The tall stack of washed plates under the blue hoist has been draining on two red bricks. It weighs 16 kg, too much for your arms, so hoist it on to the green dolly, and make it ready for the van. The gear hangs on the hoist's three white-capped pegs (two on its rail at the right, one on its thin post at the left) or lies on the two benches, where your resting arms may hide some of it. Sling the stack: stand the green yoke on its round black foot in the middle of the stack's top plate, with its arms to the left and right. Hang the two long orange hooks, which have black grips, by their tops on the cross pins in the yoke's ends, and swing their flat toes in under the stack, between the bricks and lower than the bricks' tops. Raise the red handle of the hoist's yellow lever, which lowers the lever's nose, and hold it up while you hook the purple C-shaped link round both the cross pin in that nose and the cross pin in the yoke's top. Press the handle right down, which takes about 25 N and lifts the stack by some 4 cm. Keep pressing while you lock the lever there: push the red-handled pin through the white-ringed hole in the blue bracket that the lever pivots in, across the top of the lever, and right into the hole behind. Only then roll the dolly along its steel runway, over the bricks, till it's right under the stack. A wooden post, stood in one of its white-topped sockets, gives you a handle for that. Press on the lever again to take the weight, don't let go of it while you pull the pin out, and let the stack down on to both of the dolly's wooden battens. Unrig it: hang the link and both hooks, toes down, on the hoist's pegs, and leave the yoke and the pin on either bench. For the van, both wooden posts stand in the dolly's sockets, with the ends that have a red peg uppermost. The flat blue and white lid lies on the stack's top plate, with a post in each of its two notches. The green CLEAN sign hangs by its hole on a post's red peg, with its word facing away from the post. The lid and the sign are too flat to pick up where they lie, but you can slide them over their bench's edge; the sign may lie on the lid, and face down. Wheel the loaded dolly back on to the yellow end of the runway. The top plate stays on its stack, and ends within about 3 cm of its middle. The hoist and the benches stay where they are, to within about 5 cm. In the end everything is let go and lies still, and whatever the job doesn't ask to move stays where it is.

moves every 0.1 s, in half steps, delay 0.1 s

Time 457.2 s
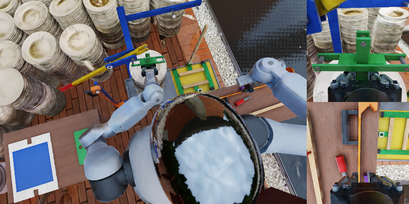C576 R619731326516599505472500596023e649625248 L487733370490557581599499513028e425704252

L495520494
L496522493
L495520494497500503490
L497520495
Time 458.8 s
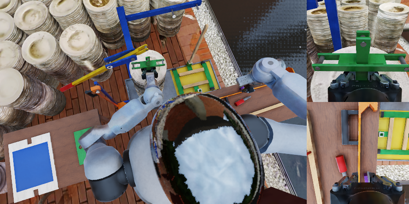C576 R619731326516599505472500596023e649625248 L487740368490558581599500513028e424704251

L497510497
L497508497
L497508497
L497508497
L499506498
L499506498
L499506498
L499506498
L499506498
L499506498
L499506498
L500500500
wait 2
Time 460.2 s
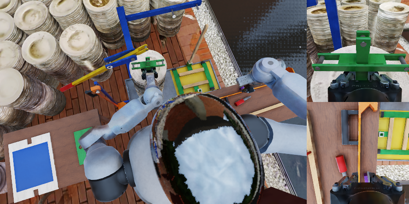C576 R619731326516599505472500596023e649625249 L487741368490558581599500513028e424704250

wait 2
R504524495 L500500500500500500529
R507550490498502499500 L500500500500500500529
R508538486 L500498500502500501526
R509534492 L502498501502500499509
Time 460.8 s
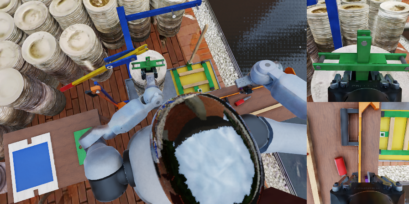C576 R620737325516599504473501596023e649625251 L486741368489558581599500513055e424704250

R509538498
R508540494
R507522496e499512502
R505518497e500514500
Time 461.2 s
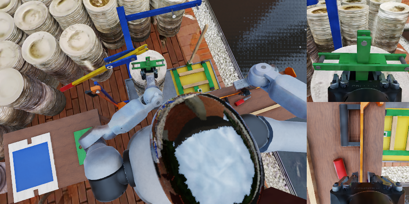C576 R621743325517598504473501596023e650625254 L486741368489558581599500513056e424704250

R504520501
R504520501
R504516499
R504514499
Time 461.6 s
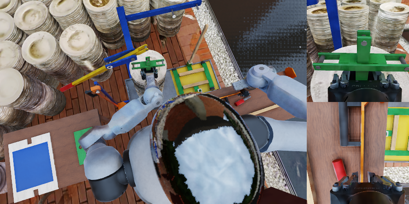C576 R621746325517599504473500596023e650626255 L487741368489558581599500513056e424704250

R502514499
R502514499
R503512497
R503510497
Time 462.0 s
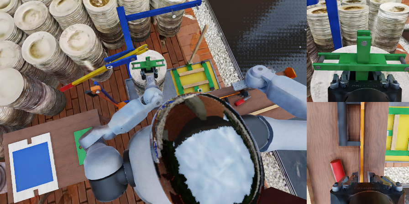C576 R622749325517598504473500596023e650626256 L487741368489557581599500513056e424704250

R501506496500500500478
R501502498500500500478
R501500496500500500486
R501500498500500500495
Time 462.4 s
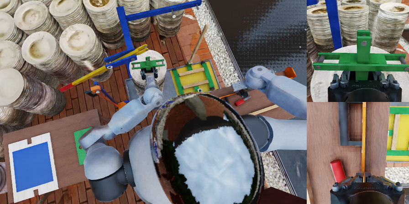C576 R622749325517599504473500596006e650626255 L487741368489557581599500513056e424704250

R501500498500500500495
R498500499500500500495
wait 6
R502476494 L505478470498500501500
R503452490 L509456442
R502452499 L513466458
R501468504 L507488483
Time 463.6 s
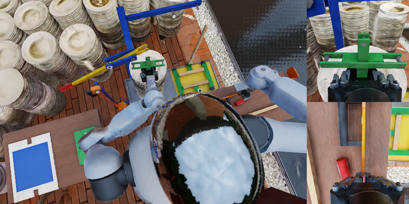C576 R622743323517599503473501596006e649626251 L488735361489558581599500513056e424705248

R501478504
R503482505
R503484505
R503486503
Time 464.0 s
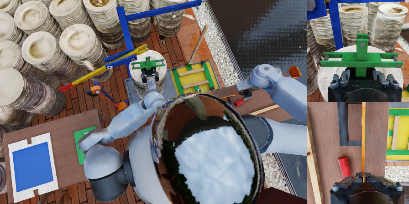C576 R622740322516599504473501596006e649626248 L488735361489558581599500513056e424705247

R503484503
R503484503
R505490506
R503494505
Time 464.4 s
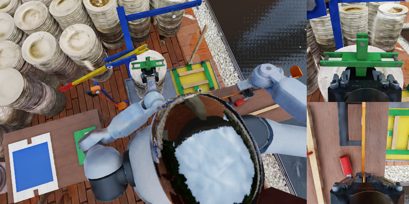C576 R622738322516599504473501596006e649626246 L488735361489558581599500513056e424705247

R503496505
R503496505
R505496506
R505496506
R503498503
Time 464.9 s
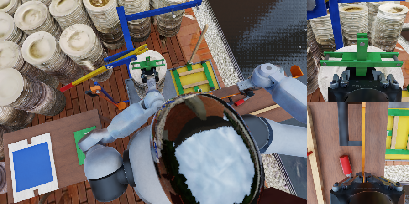C576 R622737322516599504473500596006e649626246 L488735361489558581599500513056e423704247

hold
hold
R500478500 L505488489501516496500
R499458498 L511476478502532492500
R487440496 L507466475504534493496
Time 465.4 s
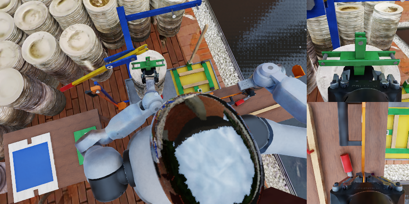C576 R623733322517598504474501596006e648626244 L489734358500559581600497502056e417701245

R479432492 L511464476504532493500
R480444496 L510474482504524495500
R478444498e497480489 L507476483503524497500
R477436493e497474489 L515474479504528495500e440446492
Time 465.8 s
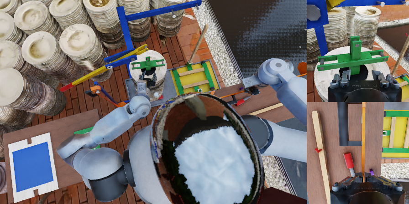C576 R620721321516599504474500596006e647626239 L491729354519557580598493482052e404692240

R483444493 L507476483503522497500
R469452505507496506495 L508474481504524495495
R451454517514492510495 L514472475504530493495
R458462521514494508495e496486486 L503476482505522497500
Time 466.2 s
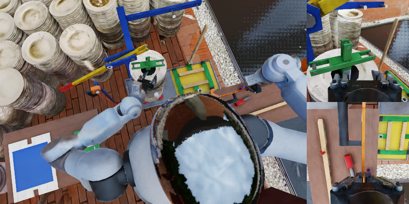C576 R614710322513599509472495596006e647624237 L494725349536554576592489464049e394682238

R451472523514492510495e497482491 L507476483505522497500
R446476528514490515495 L513476479504526495500
R444478527516488515495 L505478485505522497500
R443480529515490519495 L508476481505524497495
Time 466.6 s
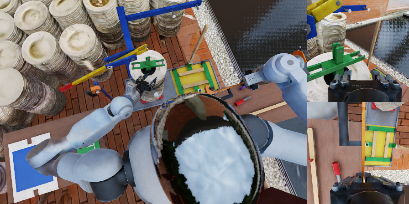C576 R604705327503598520467482593006e646624234 L496720345549551570585488449048e388674235

R433482528514488523495 L511474476503530497495
R448488522511492518495e497498491 L505478485504524499500
R445494517510494524495e497496489 L505478485505524497500
R433498515508494529495 L512476474506530495500
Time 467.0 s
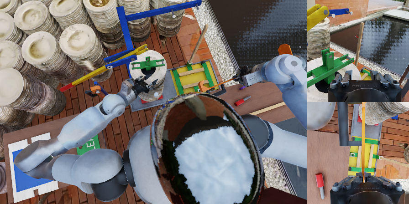C576 R592702333486595528464469588006e645626232 L499715339564548560573487432043e384667233

R455500510504496520495 L500484487504520499500
R457506506501500523495 L502484486502522499495
R442512506499502533495 L512476474503532497495
R437522502495504538495 L507472477507534496494
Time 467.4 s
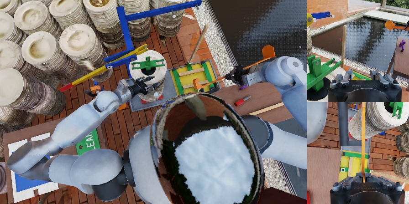C576 R581703334468590530471461587006e645627231 L502711333577544546557486419040e382662234

R439526501493506538495 L507472475507536496500
R440532497491506537495 L507474475505536497500
R441534495489506536495 L511472478507534498500e506508523
R442538493487504536495 L513470477507536496500e508514528
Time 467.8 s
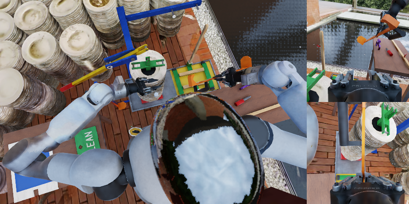C576 R568708334446580527485459590006e646629234 L505705326588541526533489406036e381660237

R440540492487502536495 L514468475506536495500
R438540492487502536495 L512470481507534496500
R438542492487500536495 L515470479507536496500
R464528494492500521495 L507486490504522499500
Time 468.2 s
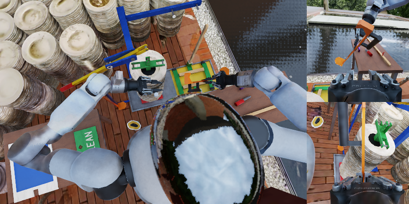C576 R555715333427565522495464593006e648629242 L508699318593537502506491401036e382662243

R467528492490500520495 L501496504
R448530493489498530495
R462528489490498520495
R468532488489498517495e502504563
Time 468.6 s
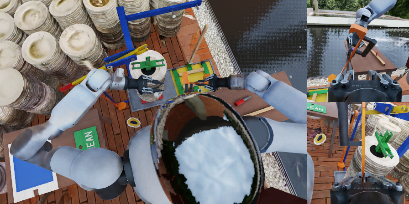C576 R548721331418555517499470595006e649629255 L508698319593537501504492400036e383663246

R449534489488498528495
R462532489490498520495
R464534487485496514495
R447532488482492520495
